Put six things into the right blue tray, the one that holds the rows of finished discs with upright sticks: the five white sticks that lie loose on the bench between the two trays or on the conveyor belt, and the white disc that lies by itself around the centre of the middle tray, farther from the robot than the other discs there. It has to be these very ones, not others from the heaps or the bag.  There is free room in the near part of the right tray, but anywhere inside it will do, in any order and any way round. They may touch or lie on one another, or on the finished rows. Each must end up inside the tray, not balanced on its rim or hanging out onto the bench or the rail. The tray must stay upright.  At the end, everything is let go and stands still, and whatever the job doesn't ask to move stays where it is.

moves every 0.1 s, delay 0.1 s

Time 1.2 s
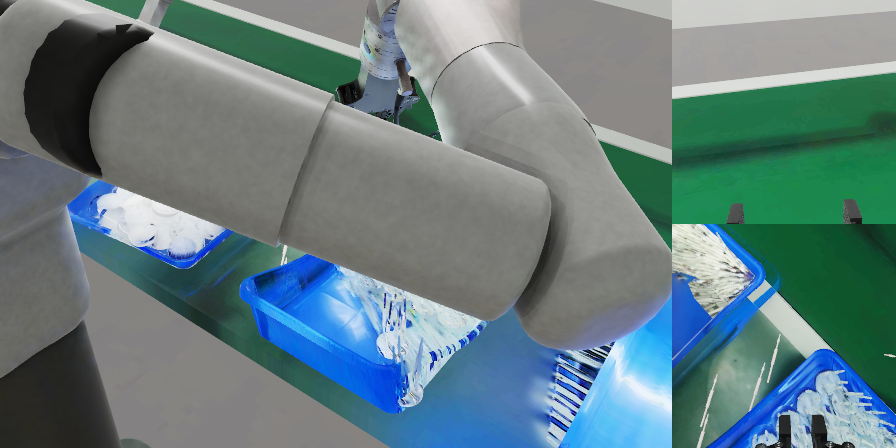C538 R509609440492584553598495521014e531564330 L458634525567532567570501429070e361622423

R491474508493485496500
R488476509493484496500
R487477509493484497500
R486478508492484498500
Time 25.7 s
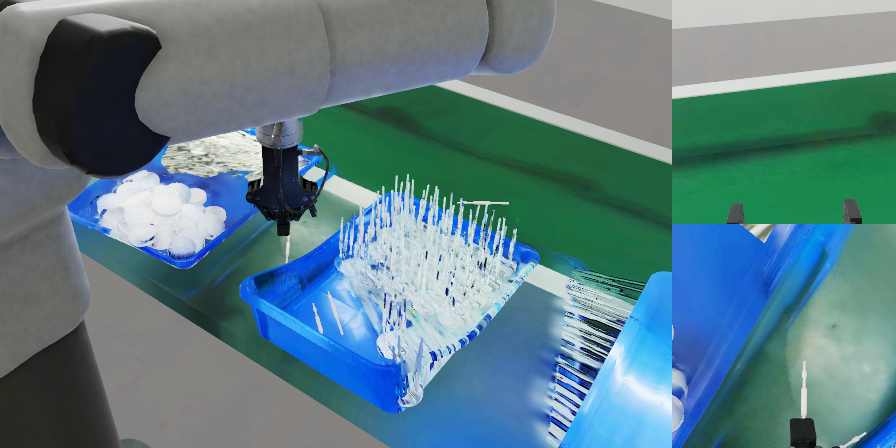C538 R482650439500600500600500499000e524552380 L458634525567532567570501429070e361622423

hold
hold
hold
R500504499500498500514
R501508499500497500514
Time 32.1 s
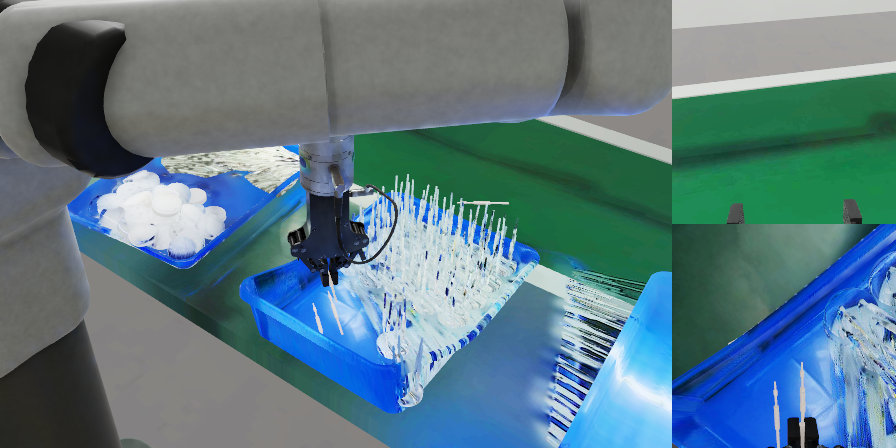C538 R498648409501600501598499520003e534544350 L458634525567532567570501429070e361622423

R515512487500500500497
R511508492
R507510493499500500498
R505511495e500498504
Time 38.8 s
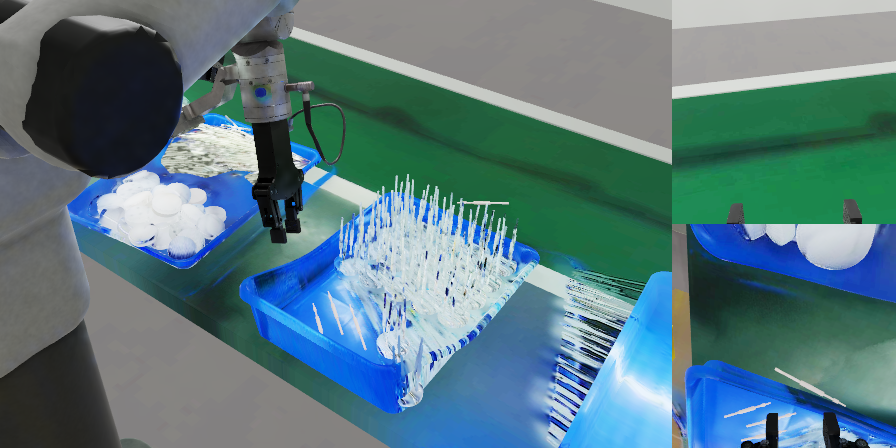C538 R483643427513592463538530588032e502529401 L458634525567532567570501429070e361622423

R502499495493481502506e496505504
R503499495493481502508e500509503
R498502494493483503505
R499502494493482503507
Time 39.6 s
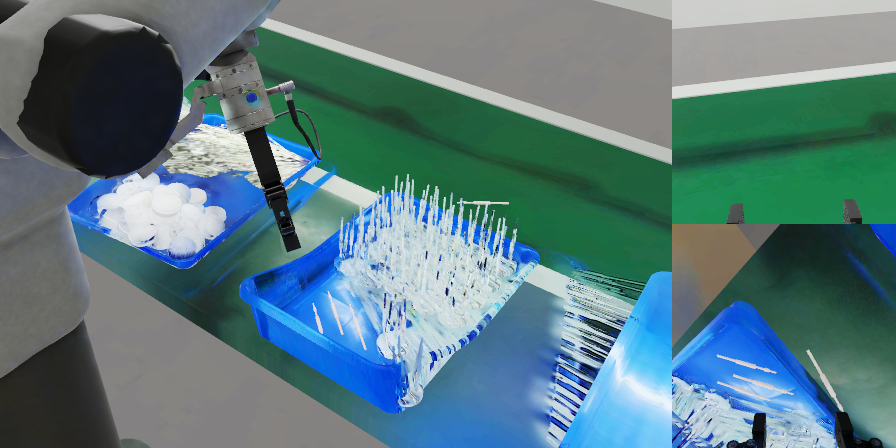C538 R485643424531585457485549586049e496532405 L458634525567532567570501429070e361622423

R500504492492482503506
R500505493492481502500
R501505492492481502500
R500505492493482502500e495506504
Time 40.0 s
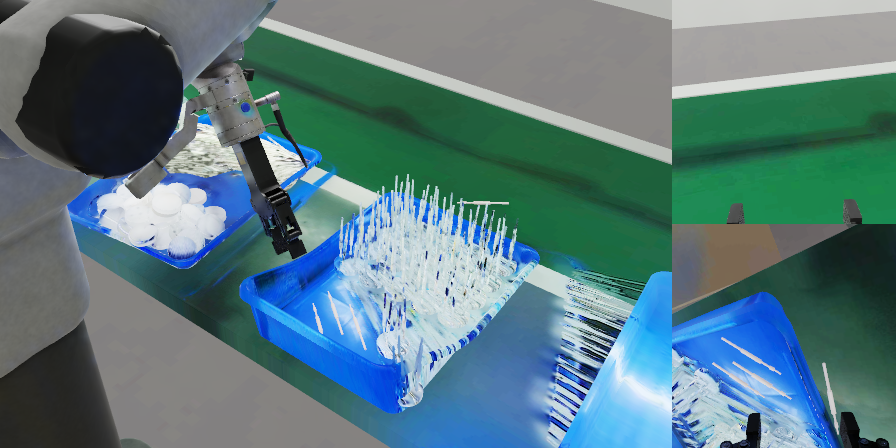C538 R485645422538582457462556573056e495535406 L458634525567532567570501429070e361622423

R501504492493483501500
R498503493495489501500
R499503494495490501500
R502503493494487501500
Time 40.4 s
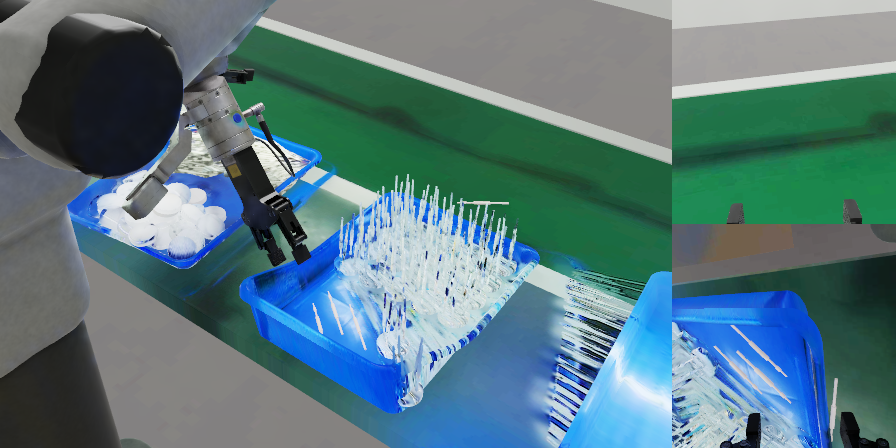C538 R485647420545580460447560559056e493536407 L458634525567532567570501429070e361622423

R501503492495487501500
R500502494497493501500
R500501497
hold
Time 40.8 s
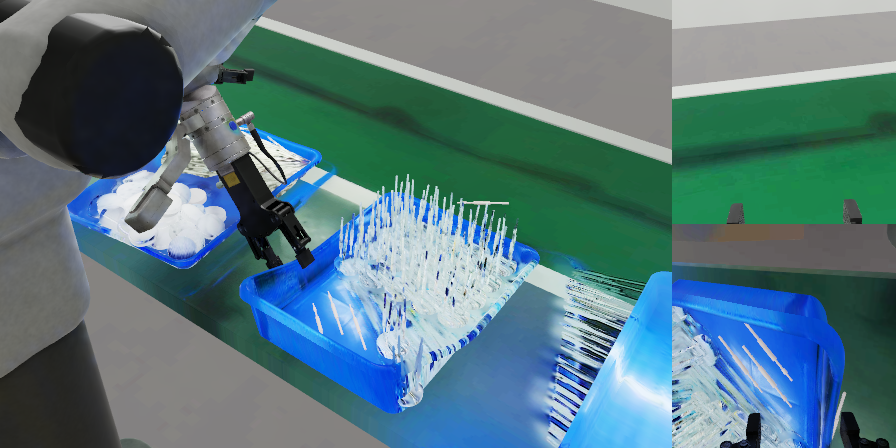C538 R486647418549578462439562549056e492536408 L458634525567532567570501429070e361622423

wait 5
R501502498
R503504496
R504505495
R504505496
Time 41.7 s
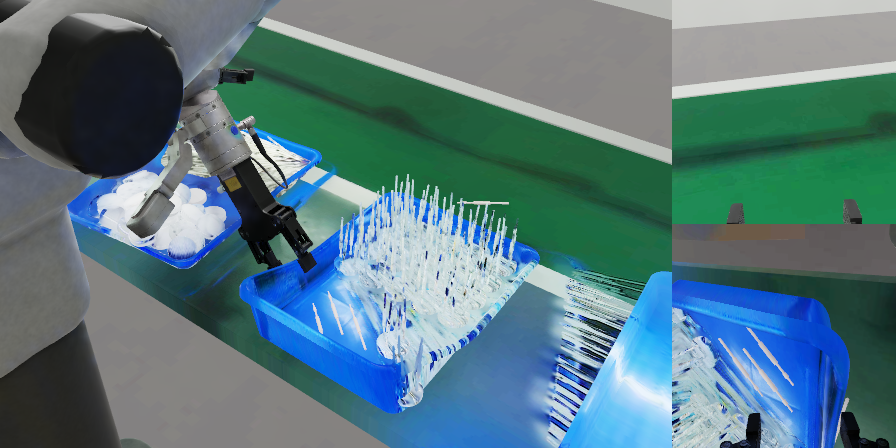C538 R486648417549578462438562548056e493537408 L458634525567532567570501429070e361622423

R504505496e509509497
R504504496e511510496
R502505494
R502503496
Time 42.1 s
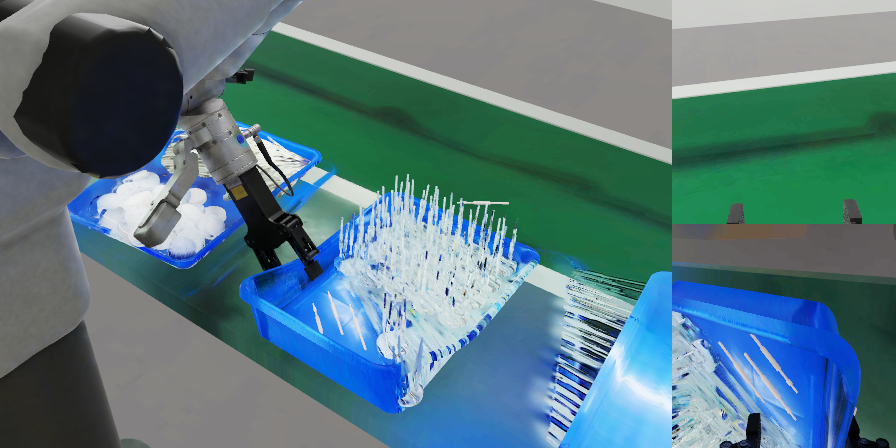C538 R488650416549578462438562548056e495539407 L458634525567532567570501429070e361622423

R502504497
R503505497
R503505496
R503505497
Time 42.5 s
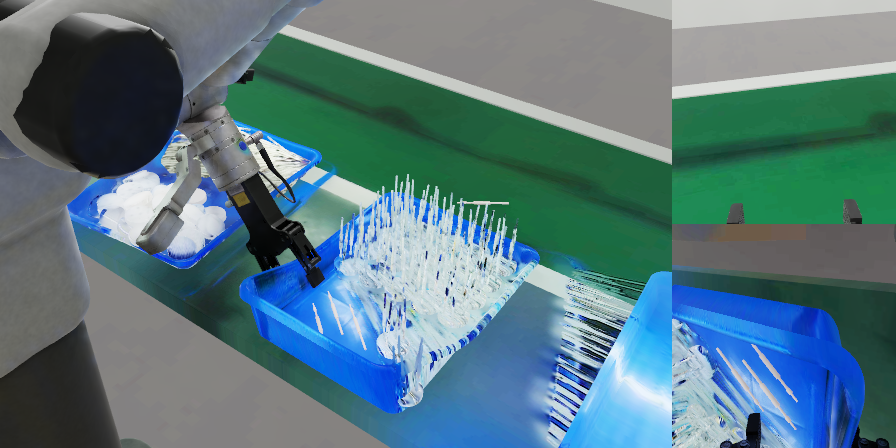C538 R489652414549578462438562548056e496540406 L458634525567532567570501429070e361622423

R500500500
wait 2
R500499500
R500498500
R499497500
R499497500
R500498501
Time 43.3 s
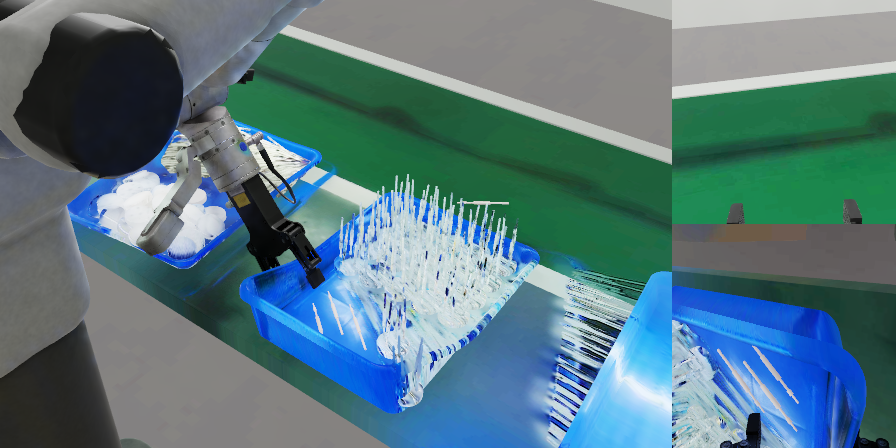C538 R489652414549578462438562548055e496540406 L458634525567532567570501429070e361622423

R500498501
R500498501
R500500501
R500502501
R500503501
R500504501
R500500500
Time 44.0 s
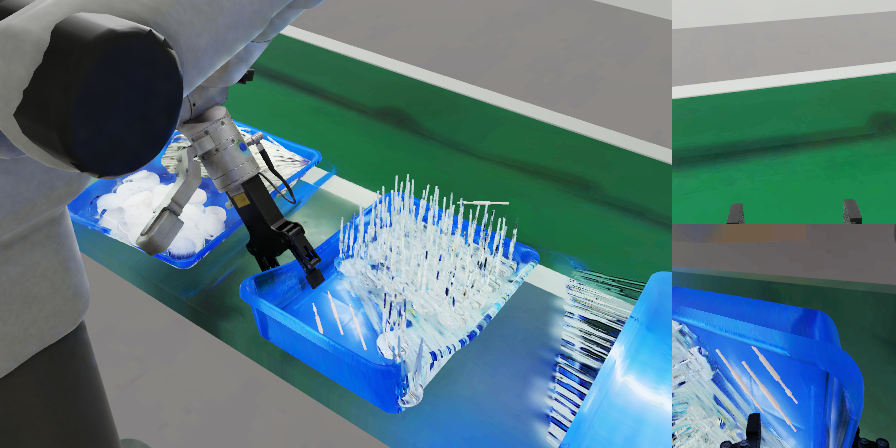C538 R489652414549578461438562548055e496540406 L458634525567532567570501429070e361622423

hold
R500499500
hold
R498500503
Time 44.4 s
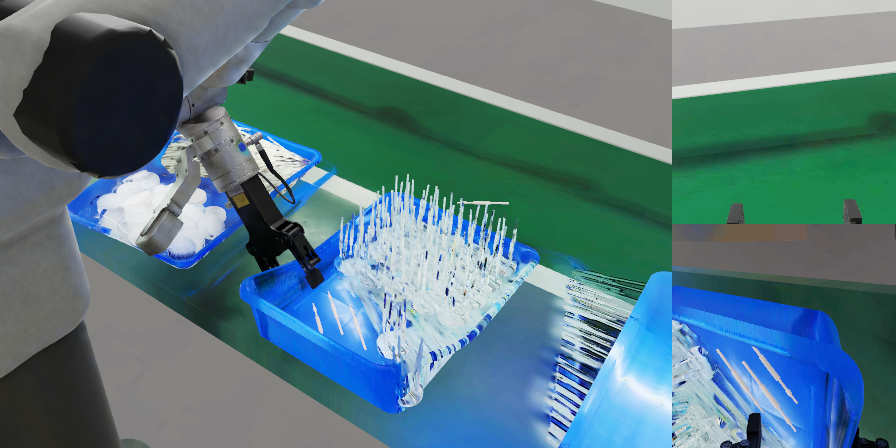C538 R489652414549578462438563548055e496541407 L458634525567532567570501429070e361622423

R496501505
R493501509
R490501511
R489501511
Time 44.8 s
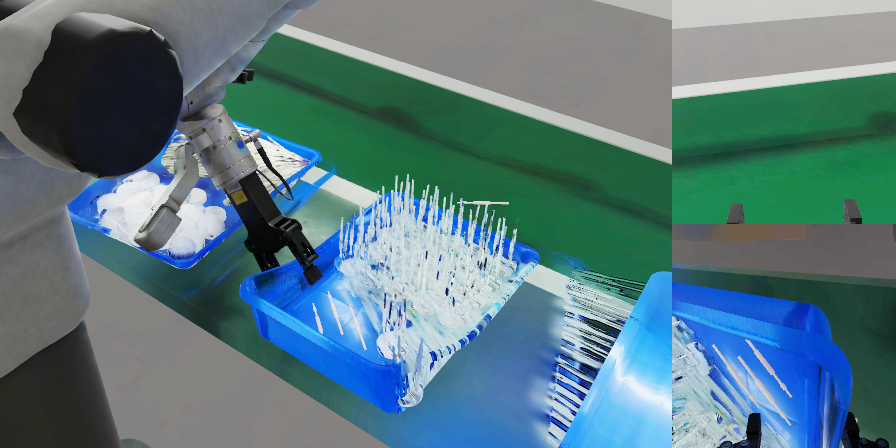C538 R488652416549578461439563548055e495541407 L458634525567532567570501429070e361622423

R490501509
R493501507501500502500
R496500504
R498500503
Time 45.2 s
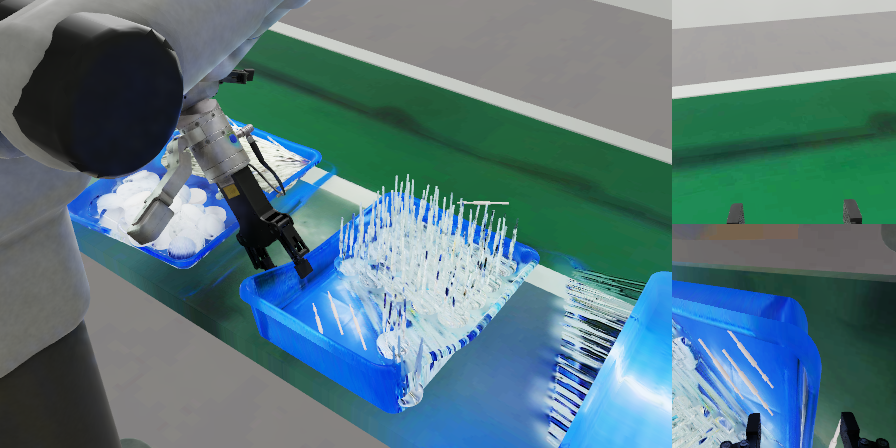C538 R485652419548579462438561549056e493542408 L458634525567532567570501429070e361622423

R498500502
R498500501
R498500501
R498500501
R498500501
R498500501
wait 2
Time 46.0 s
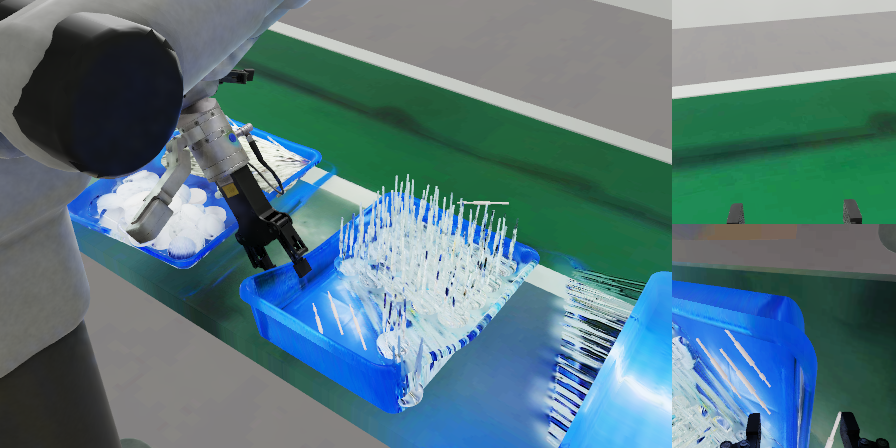C538 R485652420548579462437561549056e493542408 L458634525567532567570501429070e361622423

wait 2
R501497499502504502506
R502494498504508504506
R514495496505511504500
R522498496505511504500
R519501495502507502500
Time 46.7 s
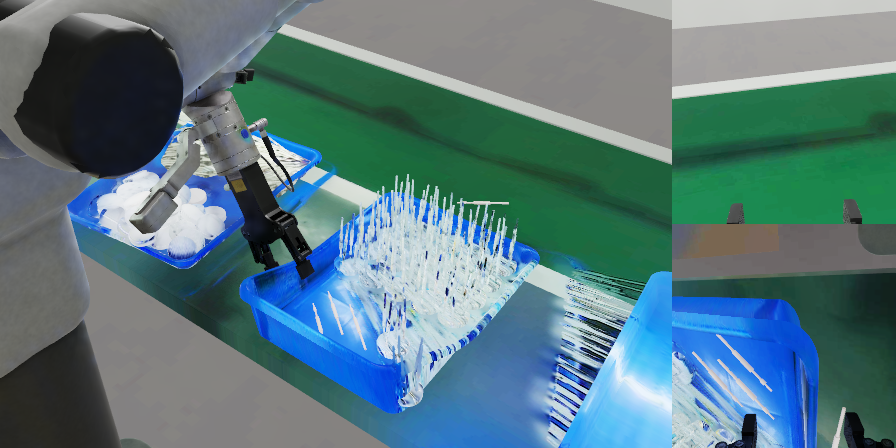C538 R486652419539584462440554559061e498540405 L458634525567532567570501429070e361622423

R511503494e512504492
R504505496e507507496
R501506496
R500503500
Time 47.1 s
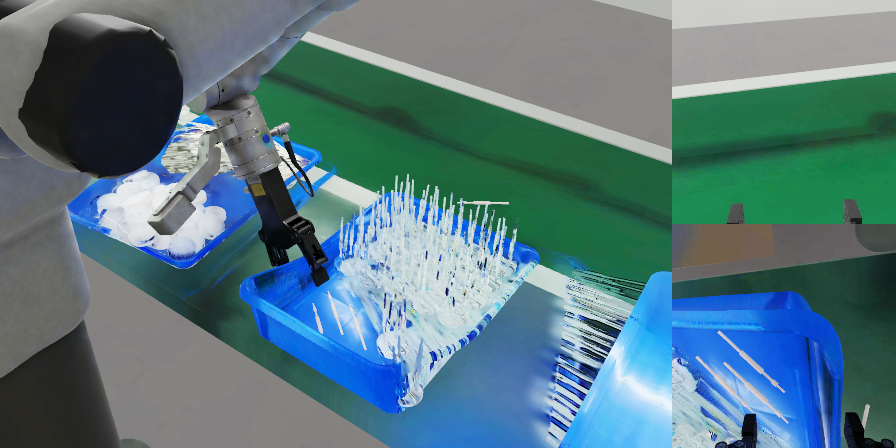C538 R490653417537585462442553562061e503540402 L458634525567532567570501429070e361622423

R499502502
R496502506
R493502508
R491502510
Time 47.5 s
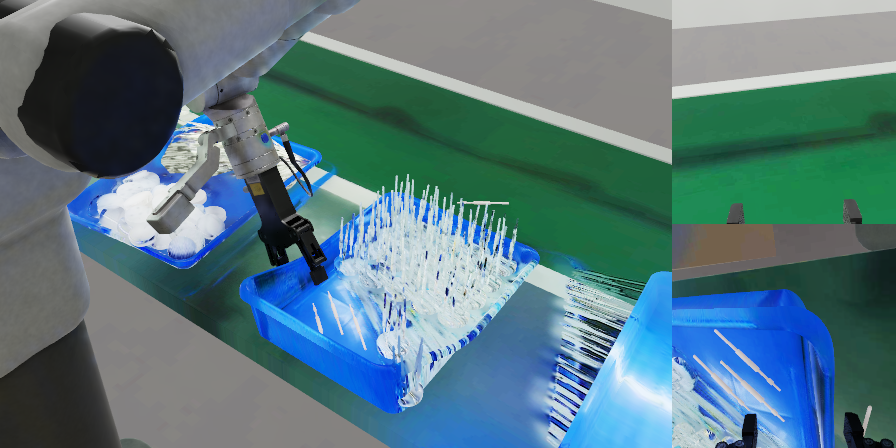C538 R489653419537584461443554562061e502541403 L458634525567532567570501429070e361622423

R490502509
R489502509
R489501509
R493495505
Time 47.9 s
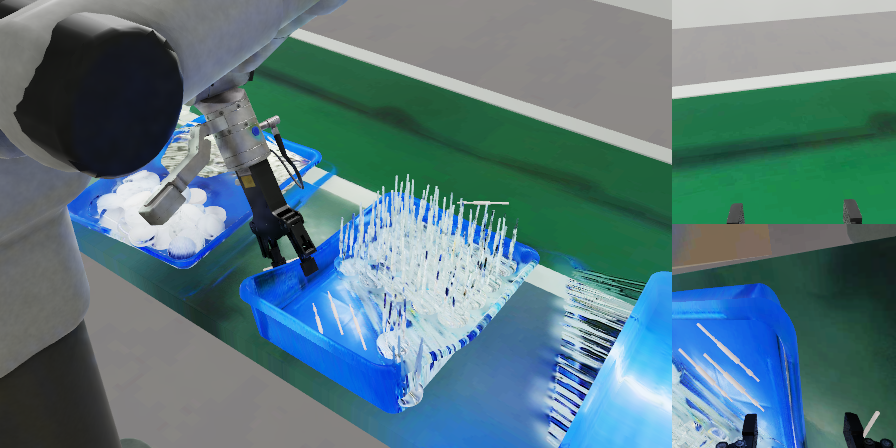C538 R486653423537584462443554562060e499543405 L458634525567532567570501429070e361622423

R497488501
R500487501504505502489
R500491504509511504489
R501494505510514504480
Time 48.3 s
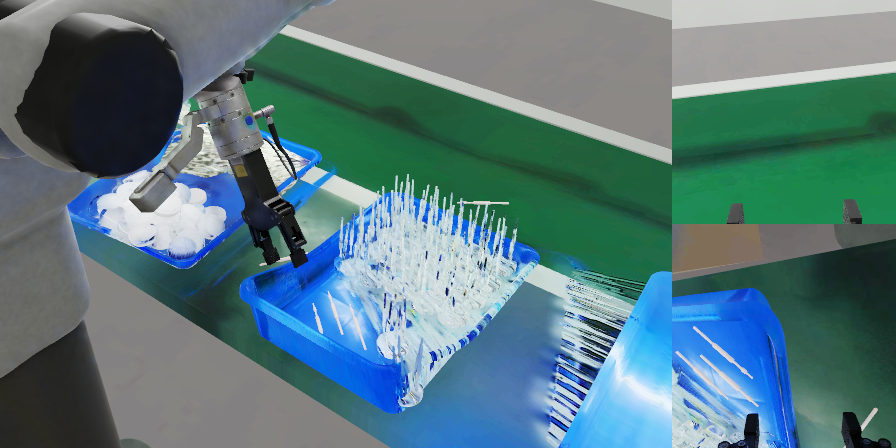C538 R483650424533587464444549567055e501541404 L458634525567532567570501429070e361622423

R500494504510514504486
R500496504510513505479
R500497504510513505486
R500499504510514504480e515491485
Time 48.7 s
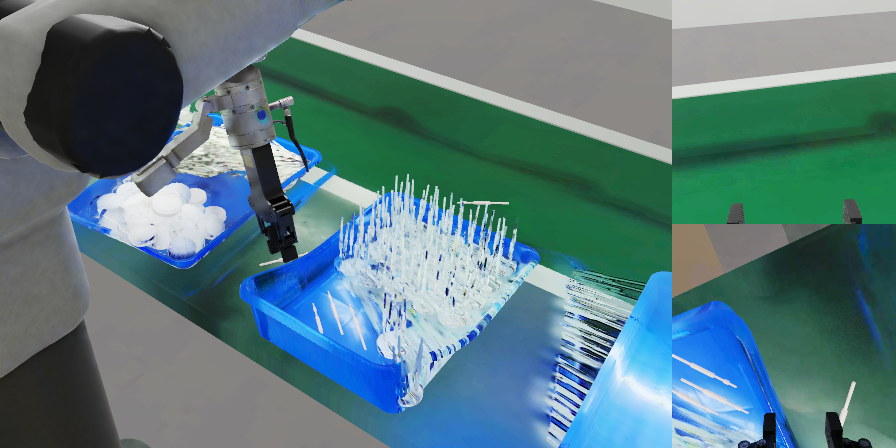C538 R482649427521594472456534583031e508538398 L458634525567532567570501429070e361622423

R499500504510514504486e514493485
R502502503510513504491
R501504503510514505500
R499506502509513505500
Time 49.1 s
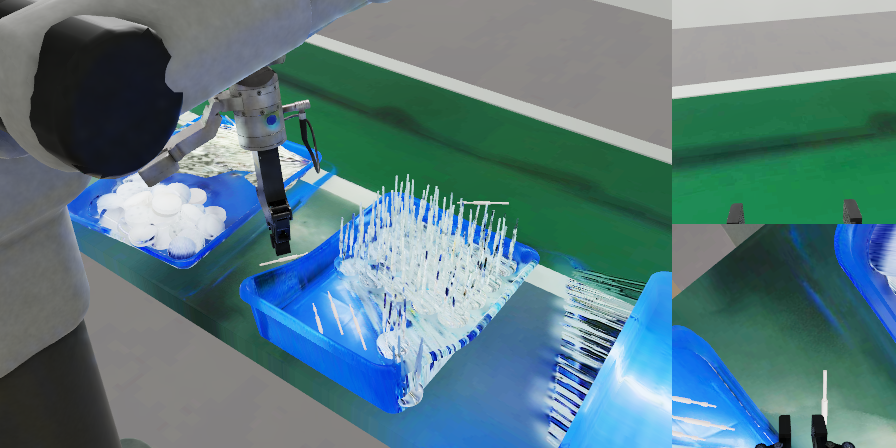C538 R482650429510598484472518594014e514537392 L458634525567532567570501429070e361622423

R498506500507511504500
R498505499505508503500
R498505500505508503500
R498506500505509503500
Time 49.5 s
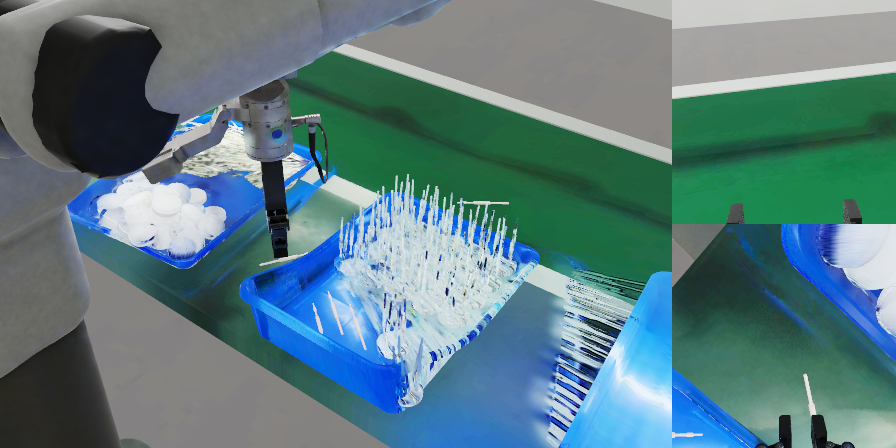C538 R481652431504600494485506599014e519539386 L458634525567532567570501429070e361622423

R499507500505509504500
R499505499504505503500
R500502497
hold
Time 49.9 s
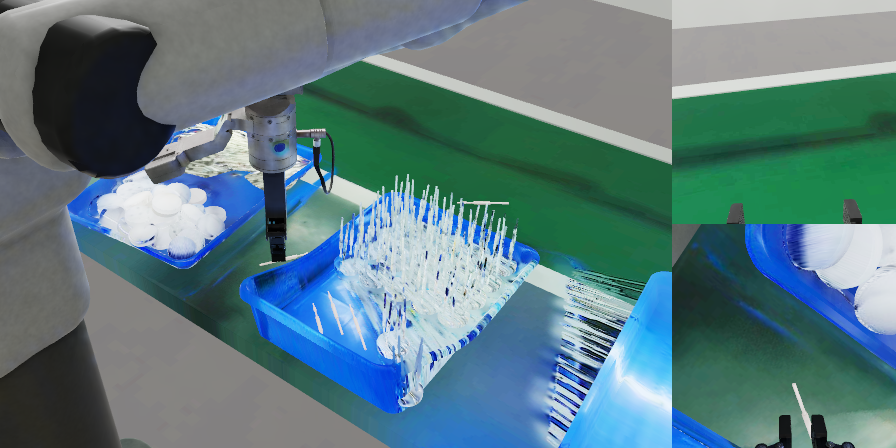C538 R481654432500600501494499600014e522542382 L458634525567532567570501429070e361622423

hold
hold
R503500502500493500500
R505500504500485500500
R508500504499482499500
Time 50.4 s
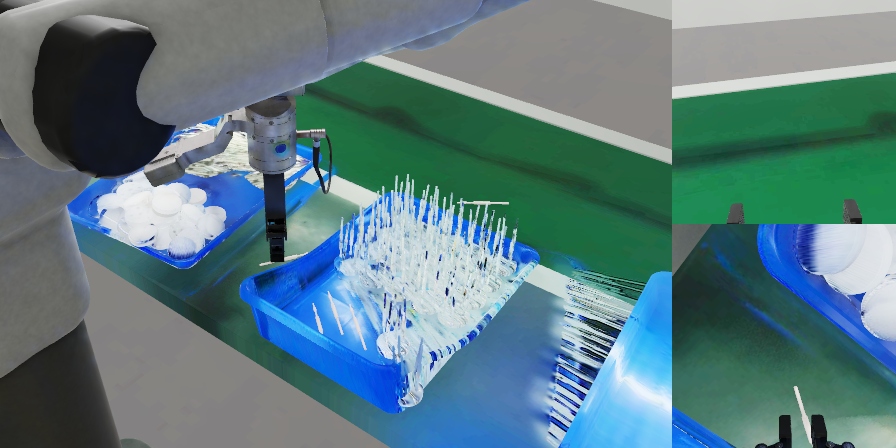C538 R480654432499600501487499599014e522542382 L458634525567532567570501429070e361622423

R508499504499482499500
R506499503500490499500
R504499501
hold
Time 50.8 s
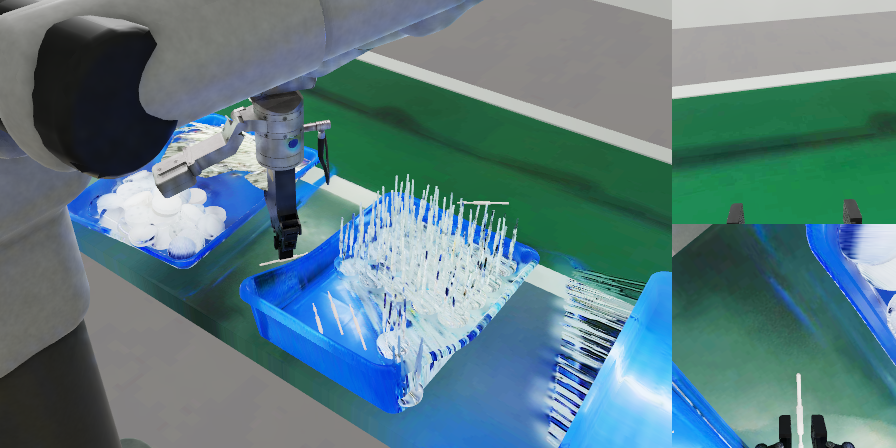C538 R482654433499600501469499595014e521540383 L458634525567532567570501429070e361622423

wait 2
R502508500500498499500
R501516501500497499500
R499515499
R499511498
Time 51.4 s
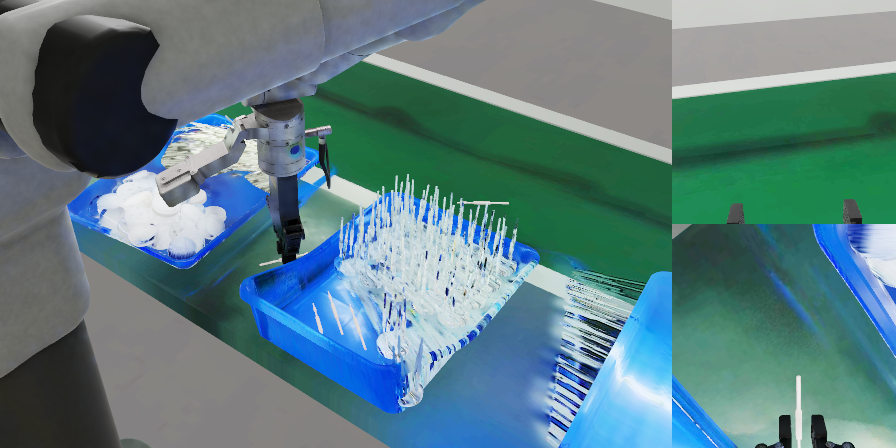C538 R483658434500600501466499594014e521541384 L458634525567532567570501429070e361622423

R500507499499499500494e503512497
R500505499499500500494e503511496
R499504498500501501489
R499503499500501501493
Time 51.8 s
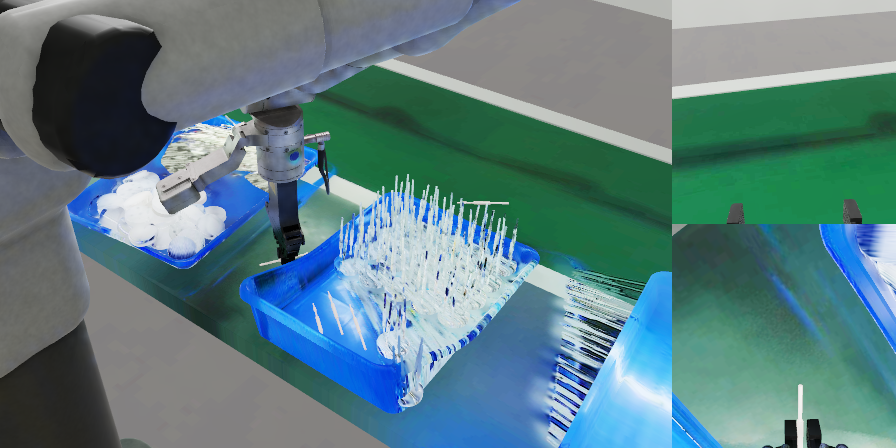C538 R483659434501600501465500594004e521544384 L458634525567532567570501429070e361622423

R500502498
R500501498
R500494498
R500487498
R500473500
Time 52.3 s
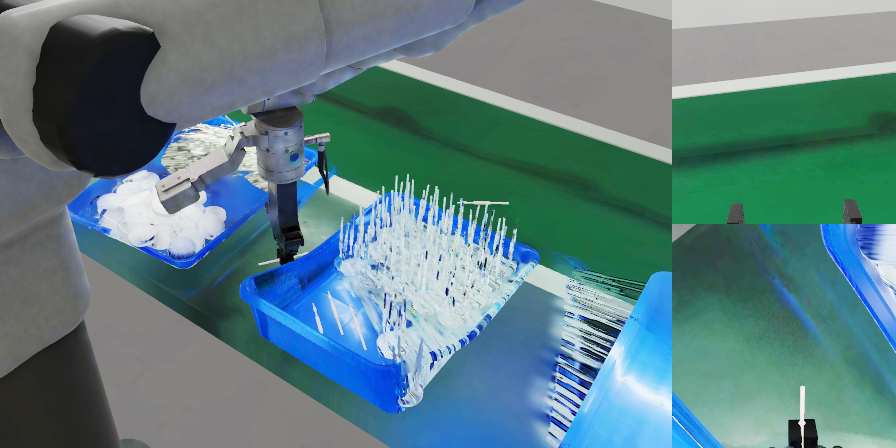C538 R483658433500600500466500594002e521543384 L458634525567532567570501429070e361622423

R501463501e507483487
R502475503e505490490
R502491503
hold
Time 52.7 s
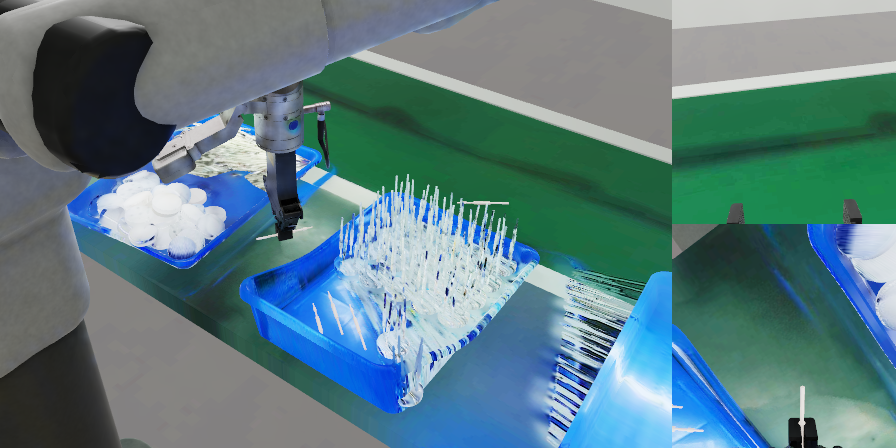C538 R483649433500600500466500594002e523539380 L458634525567532567570501429070e361622423

hold
R502493491
R504486484
R507488474
R509493467
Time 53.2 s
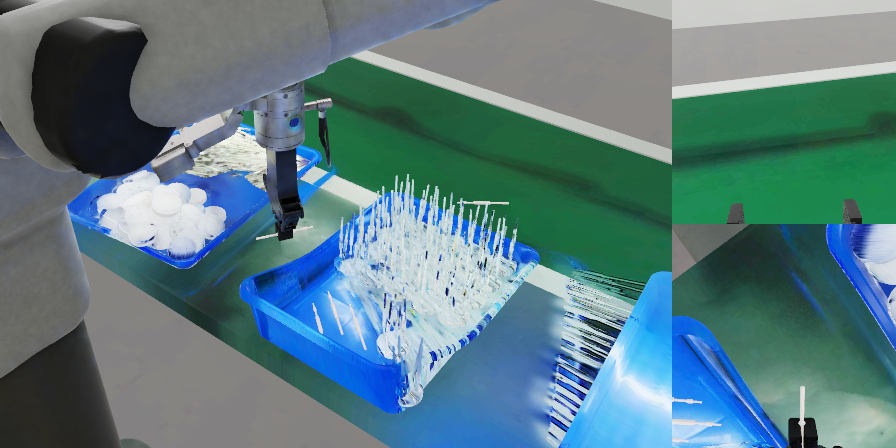C538 R483645429500600500466500594002e525537376 L458634525567532567570501429070e361622423

R506497475
R509503479
R514509475
R510507481
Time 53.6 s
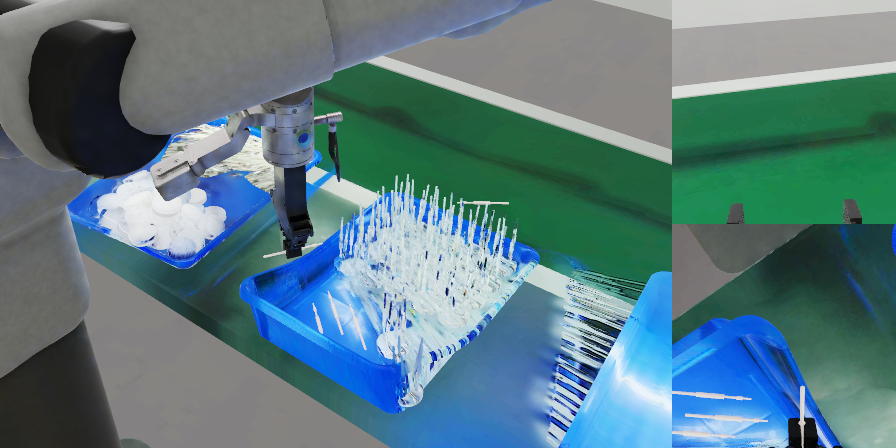C538 R487645418500600501465499594002e528535368 L458634525567532567570501429070e361622423

R511510489e507511485
R514513493e507515485
R513516489
R511513491
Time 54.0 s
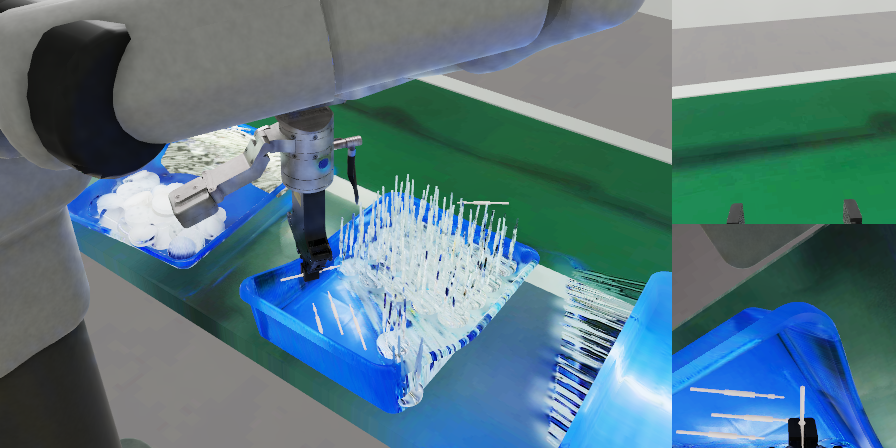C538 R492649414500600501465499594002e531538362 L458634525567532567570501429070e361622423

R508509493
R505509496
R504510498e503514494
R504510498e503515494
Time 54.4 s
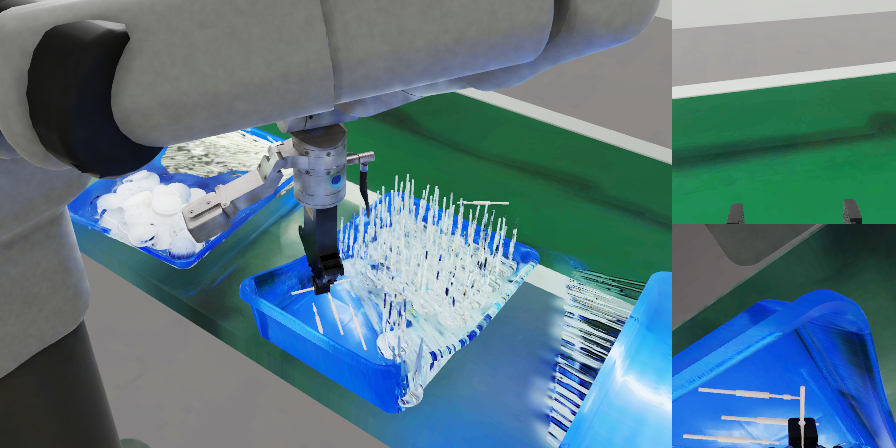C538 R495653412500600501465499594002e532540359 L458634525567532567570501429070e361622423

R501509498
R502508498
R502507499
R502506499
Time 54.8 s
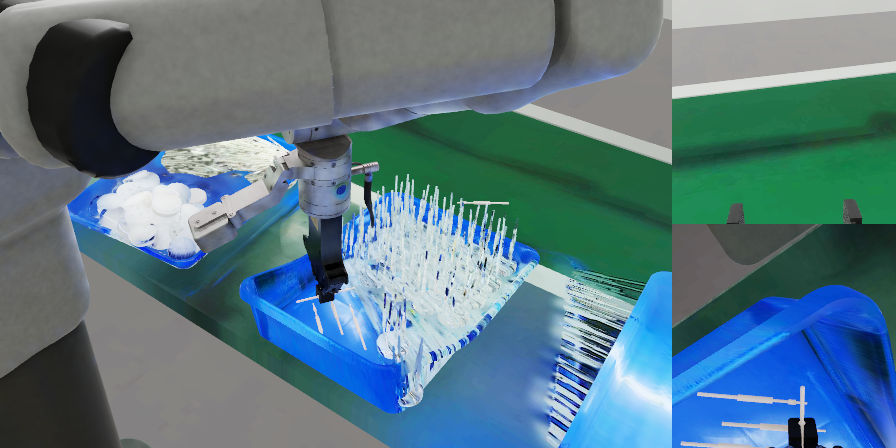C538 R496656412500600501466499594002e532543358 L458634525567532567570501429070e361622423

R501504499499500500514
R500502499500500500513e501507496
R500502499500500500509e501507496
R499502498
